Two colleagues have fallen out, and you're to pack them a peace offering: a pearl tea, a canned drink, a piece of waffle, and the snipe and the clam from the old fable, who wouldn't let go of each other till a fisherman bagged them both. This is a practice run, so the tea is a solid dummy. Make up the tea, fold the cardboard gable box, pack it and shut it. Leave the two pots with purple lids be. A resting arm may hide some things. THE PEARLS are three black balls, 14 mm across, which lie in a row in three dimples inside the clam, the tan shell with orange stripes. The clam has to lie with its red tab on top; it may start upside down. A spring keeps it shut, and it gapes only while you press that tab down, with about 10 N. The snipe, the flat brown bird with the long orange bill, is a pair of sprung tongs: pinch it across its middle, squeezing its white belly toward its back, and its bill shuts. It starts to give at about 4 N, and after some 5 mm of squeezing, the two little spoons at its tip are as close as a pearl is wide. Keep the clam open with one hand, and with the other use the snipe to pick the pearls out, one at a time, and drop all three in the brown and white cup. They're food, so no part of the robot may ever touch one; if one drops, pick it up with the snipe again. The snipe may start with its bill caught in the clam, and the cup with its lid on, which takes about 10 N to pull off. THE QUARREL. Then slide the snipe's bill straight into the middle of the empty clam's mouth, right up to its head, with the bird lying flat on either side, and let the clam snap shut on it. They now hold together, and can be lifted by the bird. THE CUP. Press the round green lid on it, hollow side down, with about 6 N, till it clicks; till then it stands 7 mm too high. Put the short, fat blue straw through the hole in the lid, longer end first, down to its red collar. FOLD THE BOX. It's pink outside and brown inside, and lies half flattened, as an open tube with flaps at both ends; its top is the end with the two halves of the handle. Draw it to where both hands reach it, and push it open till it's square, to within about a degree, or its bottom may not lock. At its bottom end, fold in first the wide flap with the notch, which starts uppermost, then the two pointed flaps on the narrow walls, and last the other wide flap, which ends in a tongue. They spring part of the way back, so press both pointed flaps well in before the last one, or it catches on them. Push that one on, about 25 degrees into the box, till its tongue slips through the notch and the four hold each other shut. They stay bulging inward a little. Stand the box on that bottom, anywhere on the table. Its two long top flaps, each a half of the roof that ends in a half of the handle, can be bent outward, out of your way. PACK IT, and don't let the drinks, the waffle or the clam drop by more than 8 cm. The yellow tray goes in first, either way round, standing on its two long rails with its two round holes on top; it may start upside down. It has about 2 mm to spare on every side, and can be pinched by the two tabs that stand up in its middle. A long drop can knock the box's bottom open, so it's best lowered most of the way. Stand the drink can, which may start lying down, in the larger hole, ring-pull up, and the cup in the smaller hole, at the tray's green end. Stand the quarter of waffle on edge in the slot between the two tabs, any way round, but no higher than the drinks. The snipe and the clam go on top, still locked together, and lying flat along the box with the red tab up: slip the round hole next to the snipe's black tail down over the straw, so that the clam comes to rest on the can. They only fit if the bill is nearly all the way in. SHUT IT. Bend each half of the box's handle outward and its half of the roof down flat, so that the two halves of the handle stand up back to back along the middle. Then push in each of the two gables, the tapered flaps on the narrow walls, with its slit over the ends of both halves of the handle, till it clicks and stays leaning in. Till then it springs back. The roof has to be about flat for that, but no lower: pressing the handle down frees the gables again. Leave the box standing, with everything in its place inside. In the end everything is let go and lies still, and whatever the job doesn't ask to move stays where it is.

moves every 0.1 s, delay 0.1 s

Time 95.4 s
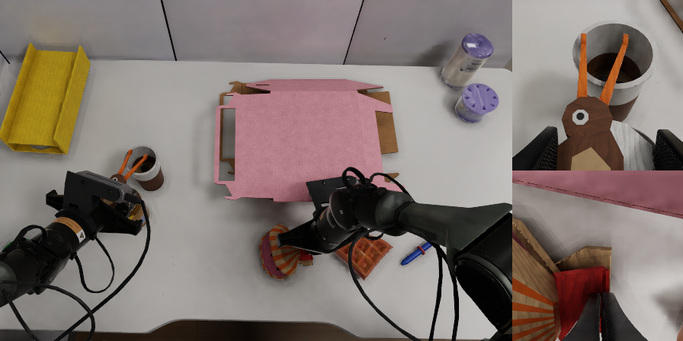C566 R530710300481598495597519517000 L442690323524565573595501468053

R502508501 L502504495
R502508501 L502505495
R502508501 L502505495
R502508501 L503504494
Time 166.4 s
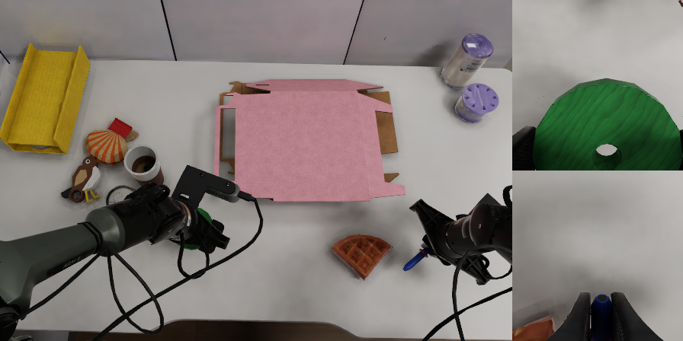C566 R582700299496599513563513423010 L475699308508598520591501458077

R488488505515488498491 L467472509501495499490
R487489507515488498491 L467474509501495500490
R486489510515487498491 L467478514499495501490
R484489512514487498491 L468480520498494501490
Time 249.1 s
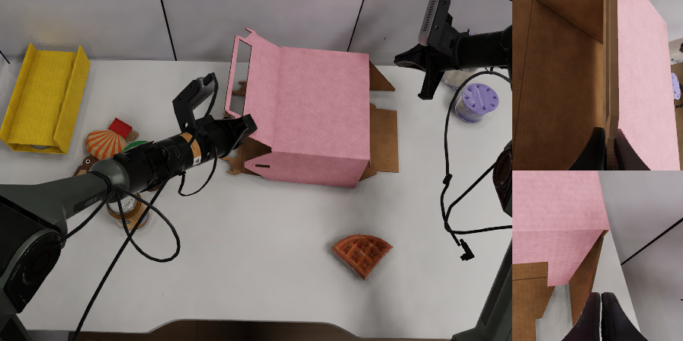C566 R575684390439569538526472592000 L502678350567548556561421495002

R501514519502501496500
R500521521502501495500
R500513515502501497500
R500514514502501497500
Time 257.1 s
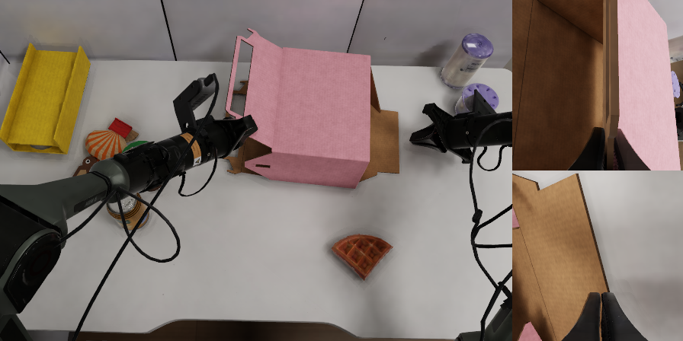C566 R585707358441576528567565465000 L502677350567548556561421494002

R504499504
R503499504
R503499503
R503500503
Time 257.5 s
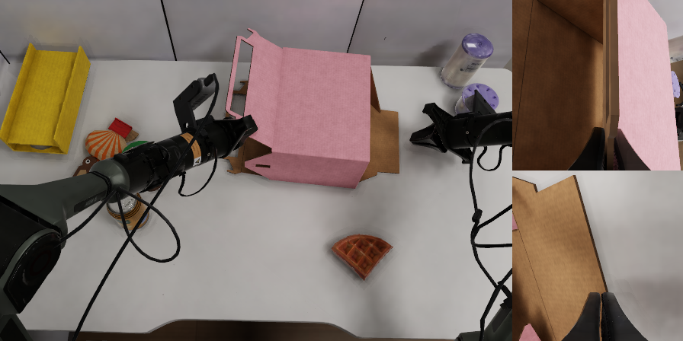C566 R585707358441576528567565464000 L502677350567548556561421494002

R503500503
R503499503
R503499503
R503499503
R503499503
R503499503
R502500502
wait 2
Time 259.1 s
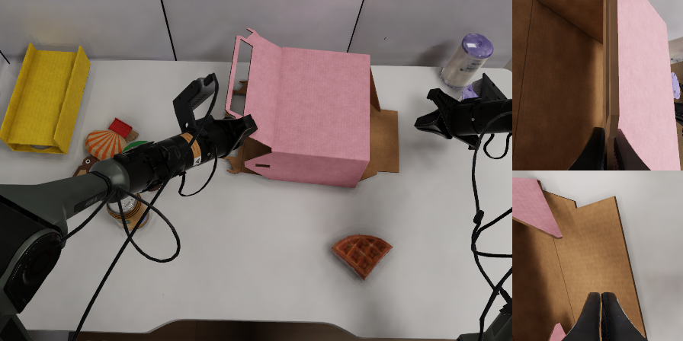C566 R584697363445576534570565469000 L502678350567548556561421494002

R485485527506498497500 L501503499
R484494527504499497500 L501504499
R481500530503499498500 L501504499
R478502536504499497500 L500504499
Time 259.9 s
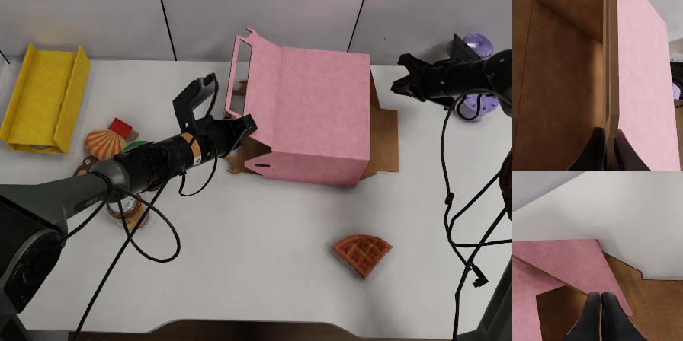C566 R574695382447575539574563477000 L502678350567548557561421495002

R481530506497497505500 L501503499
R473521493497495508500 L501504499
R475509490498495508500 L501504499
R474501491498494510500 L501504499
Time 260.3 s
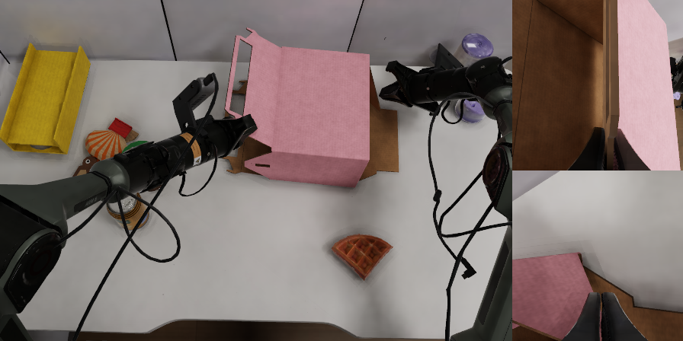C566 R571705384444574536572565476000 L502678350567548557561421495002

R473499491498493512500 L501503499
R473498491498492512500 L501503499
R475497492498492511500 L501503499
R476496494498492511500 L501503499
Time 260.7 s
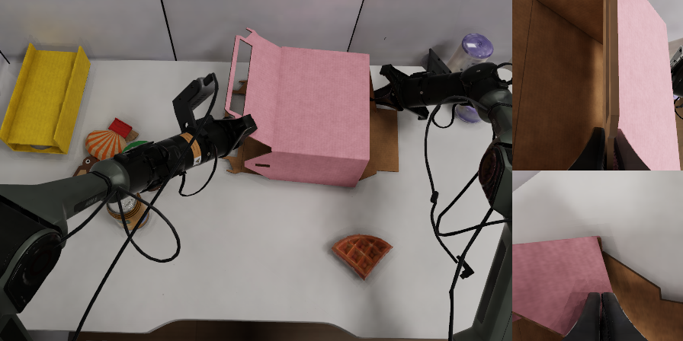C566 R566706382436569533566572478000 L502678350567548557561421495002

R477496495498492511500 L501503499
R477495495498492511500 L501503499
R478495496498492511500 L501503499
R479495496498493511500 L501503499
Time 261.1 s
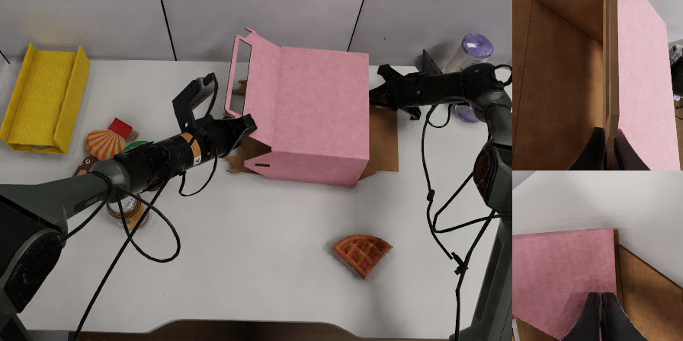C566 R562706382428564528561577480000 L502678350567548557561421495002

R480494497498494510500 L501503498
R483494496498495507500 L501503498
R486494496499496505500 L501503498
R488494496499497504500 L502503498
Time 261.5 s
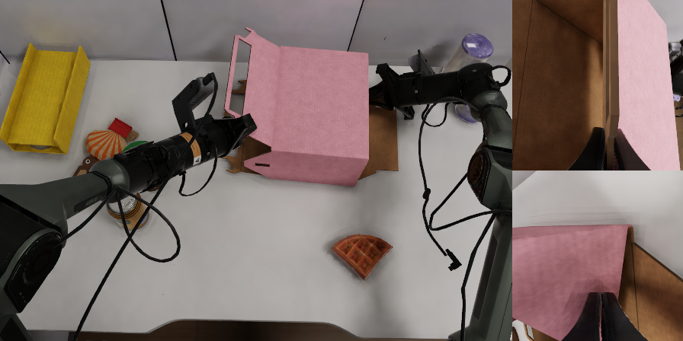C566 R560706383423559525556581482000 L502678350567548557561421495002

R488494496500497504500 L502503498
R488494496500497504500 L501503498
R488495496500497503500 L502503498
R489495496500497503500 L502503498
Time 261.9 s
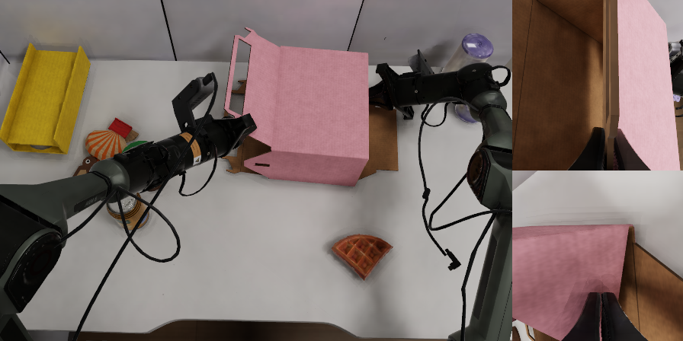C566 R560706383423559525556581482000 L502678350567548557561421495002

R489494496500497503500 L502503498
R489494496500497503500 L502503498
R489495495499497503500 L502503498
R489494496500497503500 L501503498
R489495496500497503500 L501503498
R489495495500497503500 L501503498
R489494495500497503500 L501502498
R489495495500497503500 L502502498
R486494496499497503500 L502503498
R483494496499497503500 L501502498
R483493496499497503500 L501502498
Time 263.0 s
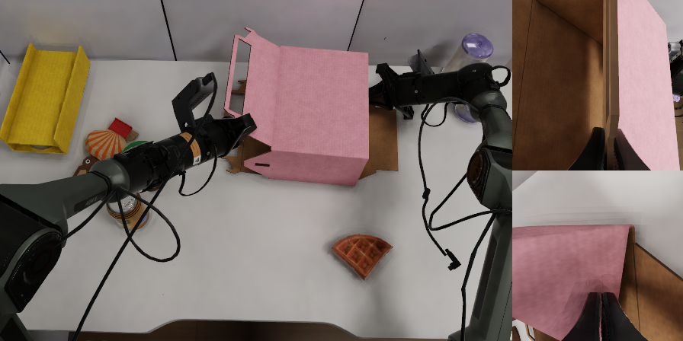C566 R560706383423559525556581482000 L502678350567548557561421495002

R480493496500497503500 L501503498
R478493496500497503500 L501502498
R479493496500497503500 L501502498
R481493496500497503500 L502502498
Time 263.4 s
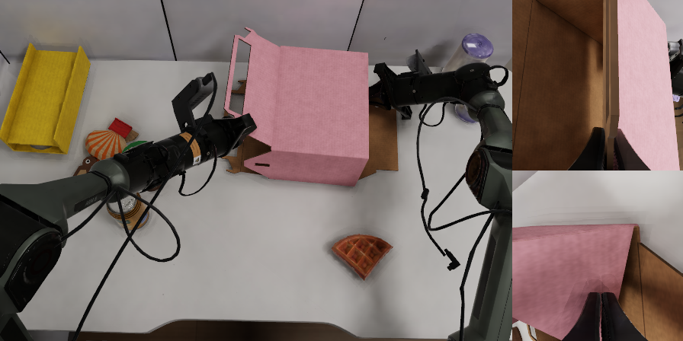C566 R558706383423559525556581481000 L502678350567548557561421495002

R484493496500497503500 L501502498
R485493496500497503500 L501502498
R485493496500497503500 L501503498
R485493496500497503500 L501502498
R485493496500497503500 L501502498
R485493496500497503500 L501502498
R486493496500497502500 L502502498
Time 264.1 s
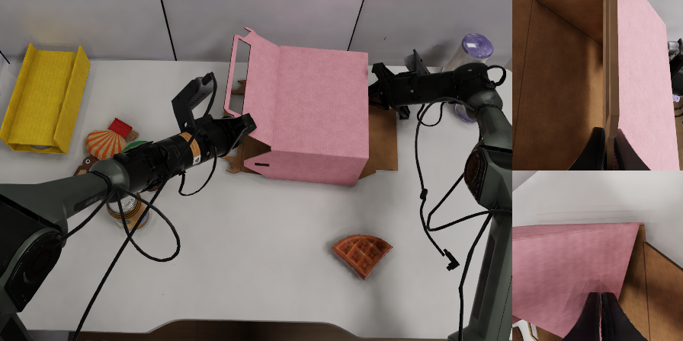C566 R557706383422558524555581481000 L501678351567548557561421495002

R489494496 L502503497
R491496496 L503502497
R493496497 L504502496
R493496497 L504502496
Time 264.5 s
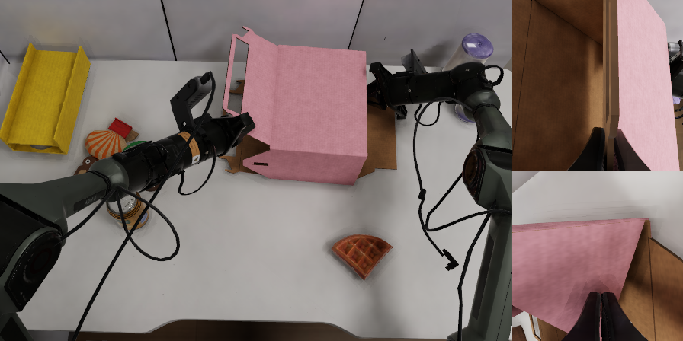C566 R556706383422558524555582482000 L501678351567548558561421496002

R493496496 L504502496
R493496496 L504502496
R493496496 L504502496
R493496497 L503502496
R493496497 L503502497
R493496497 L503502497
R493496497 L503502496
R493496497 L503502496
R508493496 L503502497
R523490495 L503502497
R529489496 L503502496
R534478503504503498500 L503502496
R535469507507506495500 L503502496
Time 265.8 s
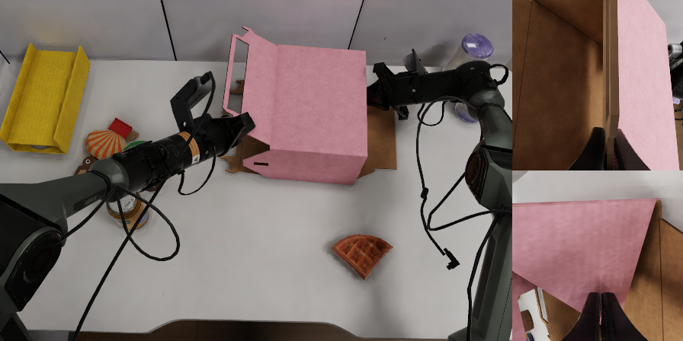C566 R557703381419555520553583483000 L501678351567547558561421495002

R534466509508507494500 L503502497
R540474500506509491500 L502502497
R548485491503512488500 L502502497
R551494487501513487500 L501502497
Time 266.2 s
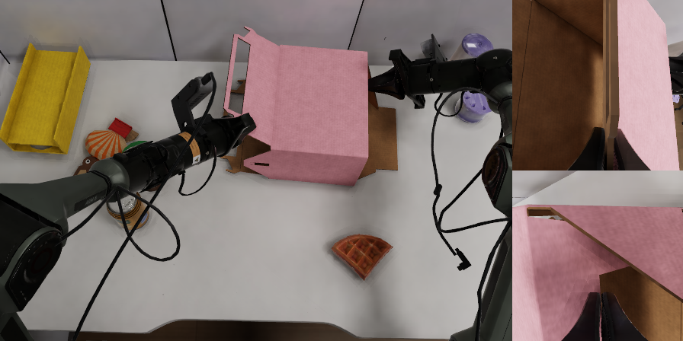C566 R561692381421556525554583487000 L501678351567547557560421495002

R552503482499512487500 L506496497
R551509478498511487500 L510491496
R549514475497511487500 L513486497
R548519474496510488500 L513482498
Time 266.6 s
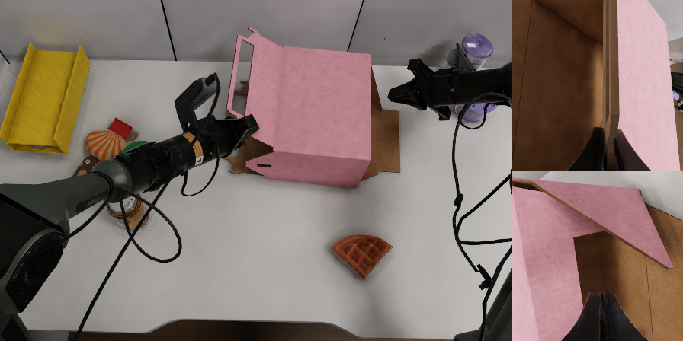C566 R571690372430565531561576479000 L503677350567548556561421494002

R546523473496509488500 L513478499
R545524473496508489500 L512475500
R539533483495507491500 L513471502500498496499
R533541494495505494500 L514468503500497495499
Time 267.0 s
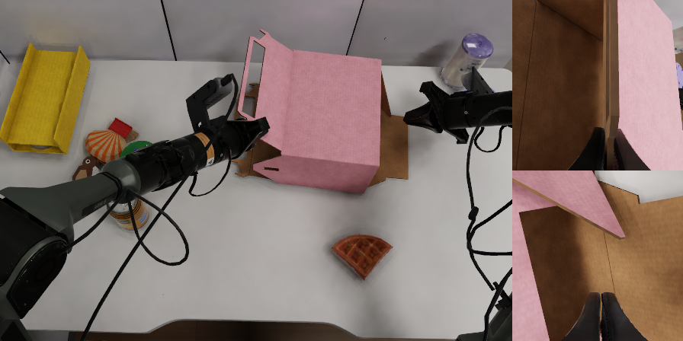C566 R579695362437572530565570471000 L507677348566552554565424493002

R528544501495504495500 L513466503500497495499
R524535502496504496500 L509468504501497494499
R523521503498504495500 L505469505502497493499
R522510504500504495500 L495479507503498493499
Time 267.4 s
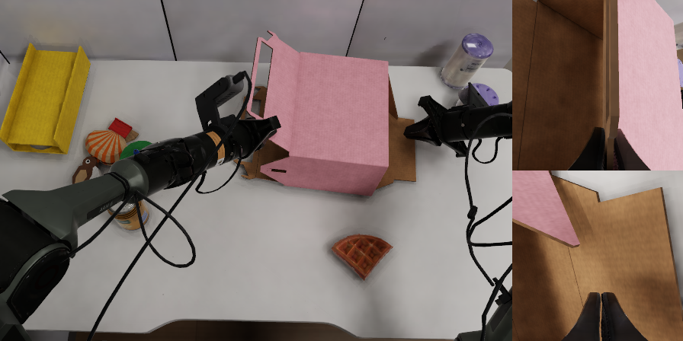C566 R582705360438574526566567466000 L511675347565554553566425495002

R522507504501504496500 L488486508503497493499
R521508504501504496500 L487486507502497493499
R521508503501504496500 L486489508502497493499
R520508503501504496500 L485491508501496493499
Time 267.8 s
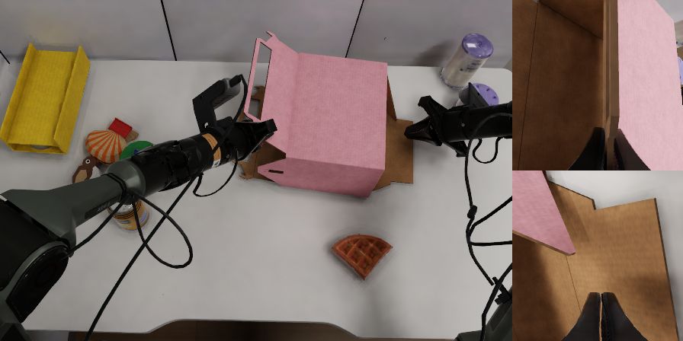C566 R582705361438574526566567466000 L509676347566553553566425492002

R520508503501504496500 L485493508501496493499
R520508503500504496500 L486494509500496494499
R520508503500504496500 L488494509500496495499
R520508503500504496500 L489495508500496496499
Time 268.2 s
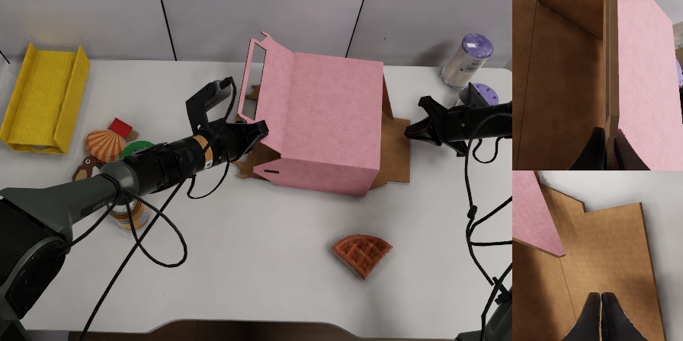C566 R582705361439574527566567466000 L507677347568550554564423492002

R520508503500504496500 L488497508500496497499
R520508502500504496500 L487499508500496497499
R520508502500504496500 L486501508500496498499
R520508502500504496500 L486502508500496499499
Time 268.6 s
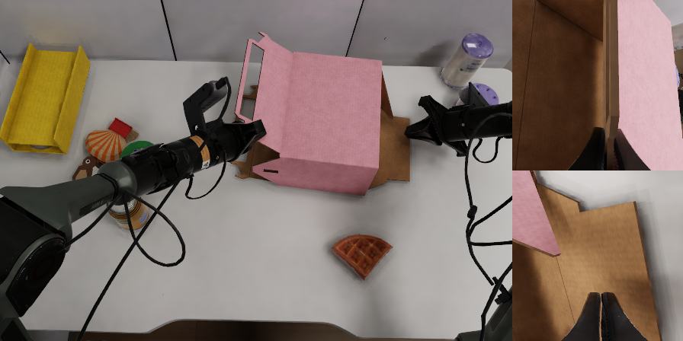C566 R582705361439574527566567466000 L506677347569549554562422492002

R520508502500504496500 L486501508500497499499
R520508502500504496500 L487501508500497500499
R517507502500503497500 L488501507500497500499
R511505502 L489500507500497501499
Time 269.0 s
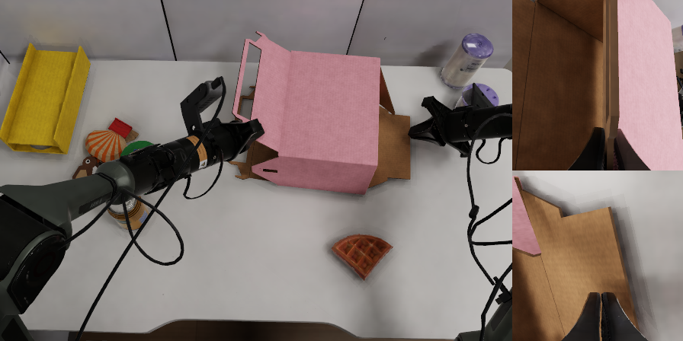C566 R585706361441575528567566465000 L505678348569548554560421493002

R505502501 L489500506500497501499
R502501501 L489500506500497501499
L489500506500497501499
L489500506500497501499
L489500506500497501499
L489500506500497501499
L489500506500497501499
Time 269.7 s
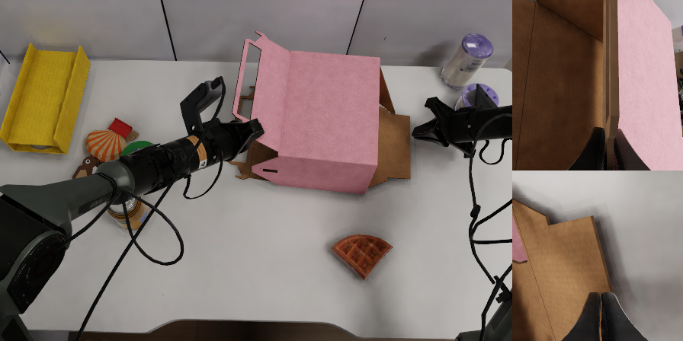C566 R587707361442576528567565464000 L505678348569548554560421493002

L489500506500497501499
L491500505
L493500504
L496500502
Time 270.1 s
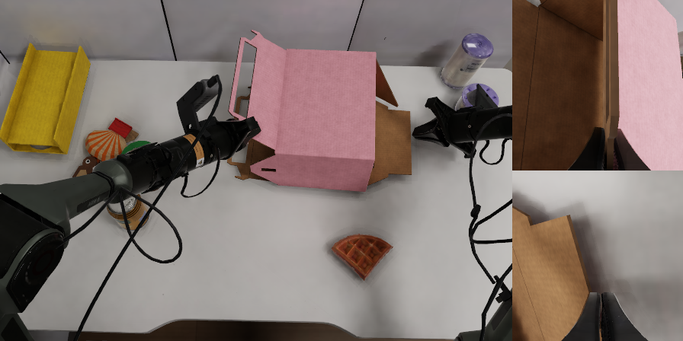C566 R587707361442576528567565464000 L503678349568548555561421494002

L497499501
L497500501
L497500501
L497499501
L498500501
L498500501
L498500501
L498500501
L498500501
L498500501
R506491489501500500500 L498499501
R512483478503500501500 L498499501
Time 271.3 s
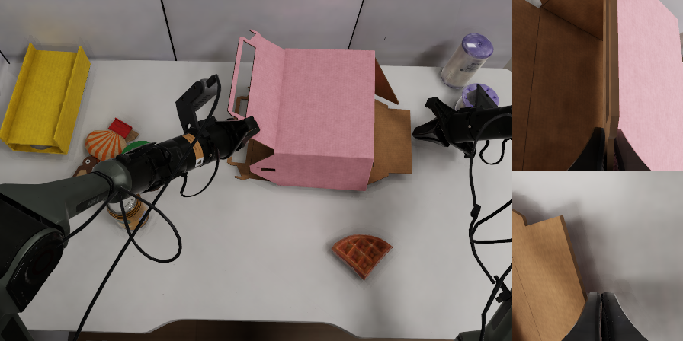C566 R587707361442576528567565464000 L503678349568548555561421494002

R513480475503499501500 L498499501
R509478471508498502500 L501499500
R503480470511496503500 L504499500
R499483470512495504500 L506499499
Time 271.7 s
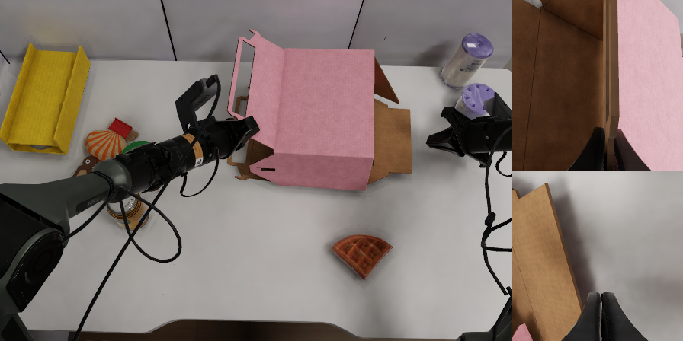C566 R592703353442575532567566467000 L503678350568548556561421494002

R498487481509497503500 L506499499
R498488485508497503500 L507499499
R497488486508497503500 L507499499
R497489485508497503500 L508499499
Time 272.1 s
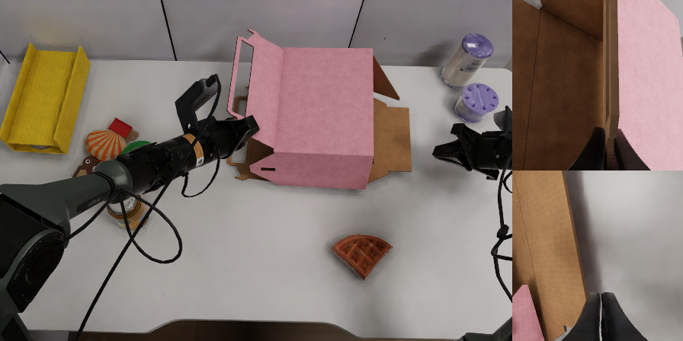C566 R593701347440571536567570474000 L503678350567548556561421495002

R496489487507498503500 L508499499
R495490489506498503500 L508499499
R495490490505498503500 L508499499
R495490490505498503500 L508499499
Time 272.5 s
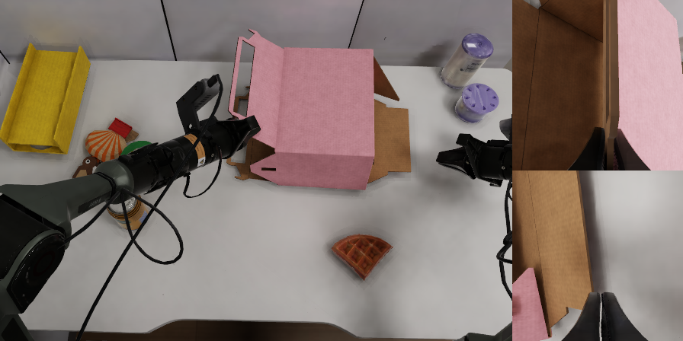C566 R594699343439568540567572480000 L503678350567548557561421495002

R495490489505498503500 L509499499
R495490491504498503500 L508499499
R495491494503498503500 L508500499
R494492497502498503500 L507500499
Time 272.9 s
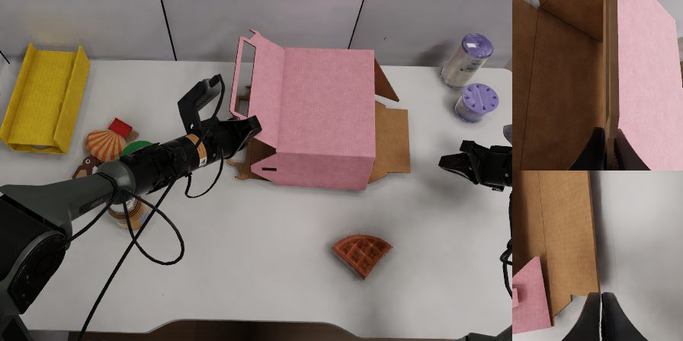C566 R594698340438566542566573483000 L504678350567548557561421495002

R494493498502499503500 L507500499
R494493498502499502500 L506500499
R494493498 L506500499
R494494498 L506500499
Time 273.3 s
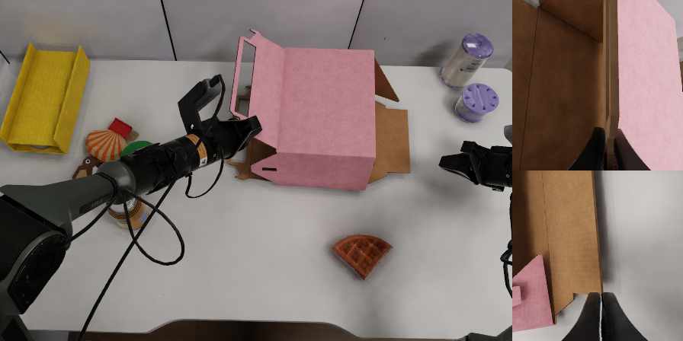C566 R594698340437565542566573484000 L504678350567548557561421495002

R495494498 L506500499
R495494498 L506500499
R495494498 L505500499
R495494498 L504501499
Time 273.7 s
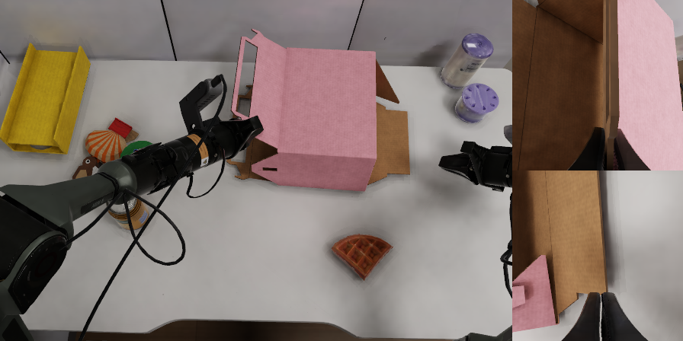C566 R594698340437565542566573485000 L505678350567548557561421495002

R495494498 L502501499
R495495499
R496496499
R498498499
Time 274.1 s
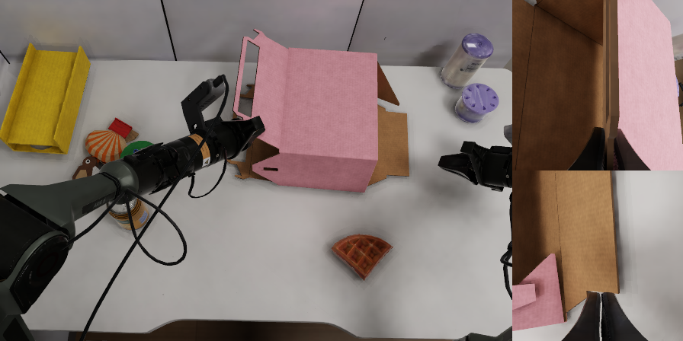C566 R593697340437564543565574485000 L505678349567548556561421494002

hold
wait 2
R494500504504493498500
R490501509508486496500
R487502513511481494500 L502502500
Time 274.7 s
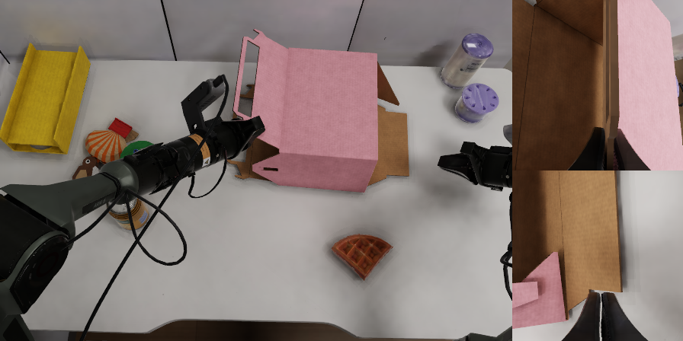C566 R593696340436564543566574487000 L505678349567548556561421494002

R485505514512478493500 L503504500
R484507512512477493500 L503503500
R483508511512477493500 L501503500
R483508510512478494500 L499503500
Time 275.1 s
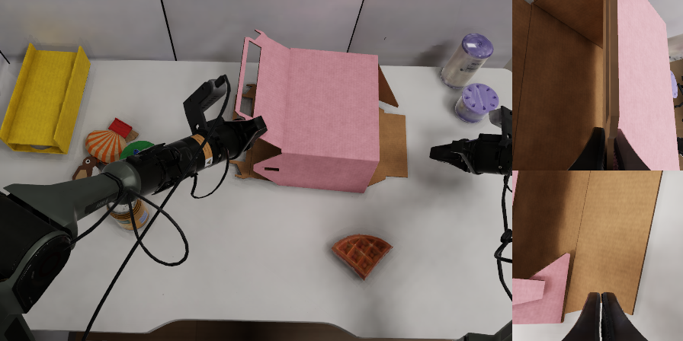C566 R589697345432563537571569514000 L506678349567548556561421495002

R482508510512478494500 L499503499
R482509509512478494500 L499503500
R482509509512477494500 L499503500
R481509509512477494500 L500503500
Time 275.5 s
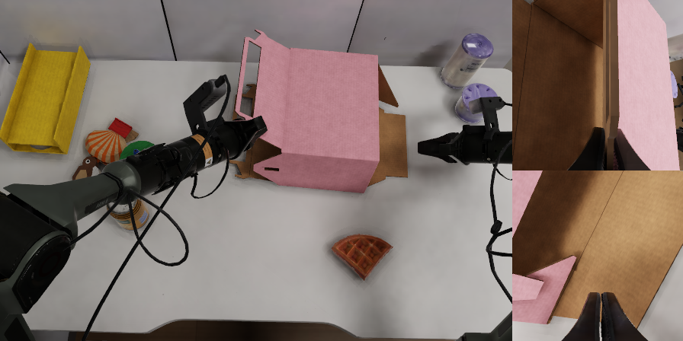C566 R584698349428563530569560540000 L506678349567548556561421495002

R481509508513478495500 L499503500
R481510508513478495500 L499503500
R481510507513478495500 L500503500
R480511507513477495500 L500503499
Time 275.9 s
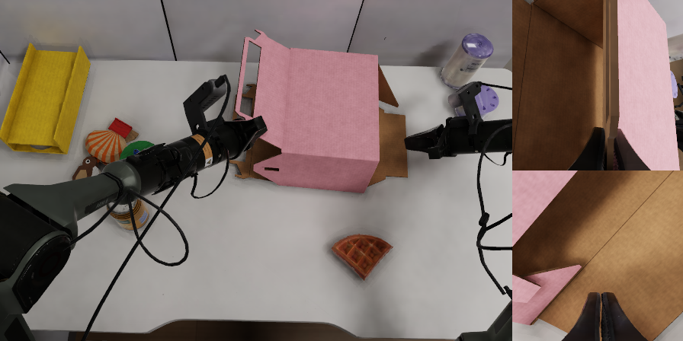C566 R579700352425563522560549563000 L506678349567548556561421495002

R480511506513477496500 L499503500
R476512505513478496500 L499503500
R472514505512479496500 L500503499
R469515504508485497500 L500503499
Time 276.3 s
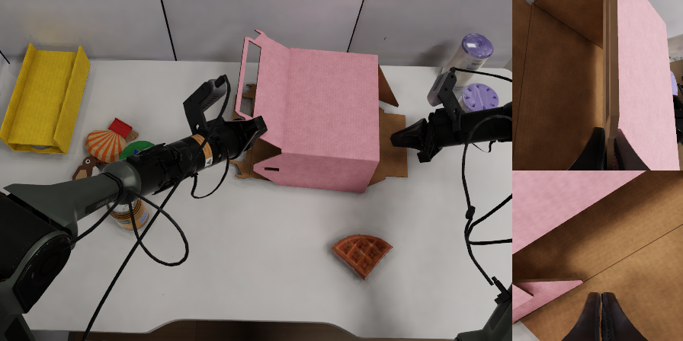C566 R573702355424564514545535582000 L506678349567548556561421495002

R468516503504491498500 L499503500
R472516501501496499500 L499503499
R475515501 L499503499
R483513496 L500503499
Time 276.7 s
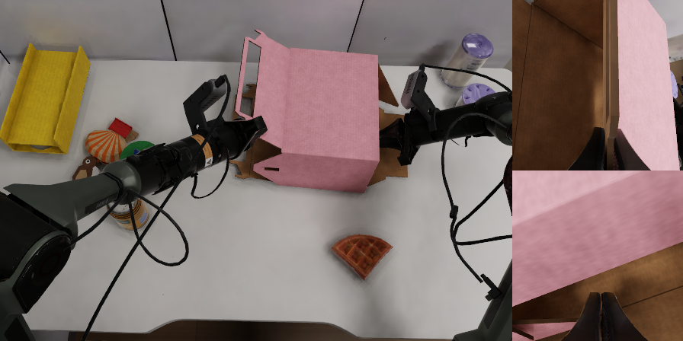C566 R563705356424564508535530589000 L506678349567548556561421495002

R490511491 L500503499
R501509492499502499500 L499503499
R509505496498503499500 L499503500
R516502498497504499500 L499503500
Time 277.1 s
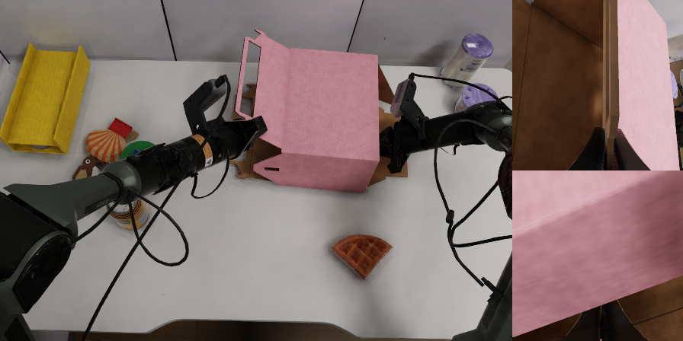C566 R560708353423564507535532588000 L506678349567548557561421495002

R520501496496505499500 L499503499
R523501491494505500500 L499503499
R523500486493505500500 L499503499
R522500482493505500500 L500503499
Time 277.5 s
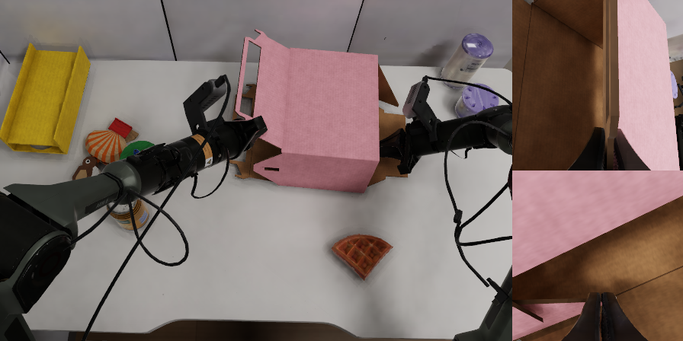C566 R566708352424564510540535585000 L506678349567548557561421495002

R521499479493505500500 L499503499
R514499484495503500500 L499503500
R511499484495502500500 L500503499
R508499483495502500500 L500503499
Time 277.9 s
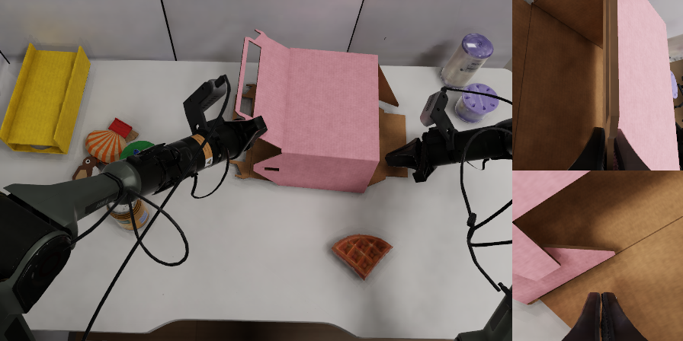C566 R572708346424564510544540581000 L506678349567548557561421495002

R507500482495502500500 L499503499
R506500486496501500500 L499503499
R505500488497501500500 L500503499
R504500489497501500500 L500503499
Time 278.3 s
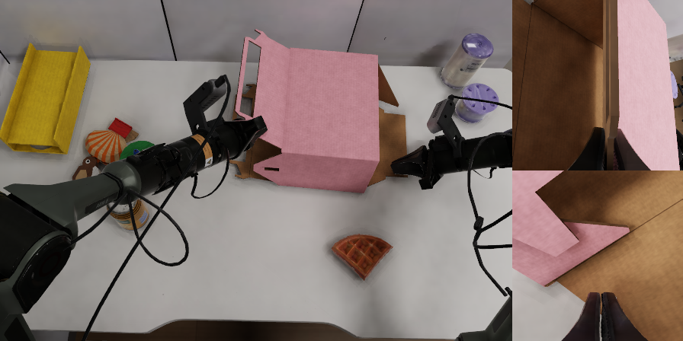C566 R574707342424564510546543578000 L506678349567548557561421495002

R503500488497501500500 L499503499
R503500489497501500500 L499503499
R503500489497501499500 L499503499
R503501490497501499500 L500503499
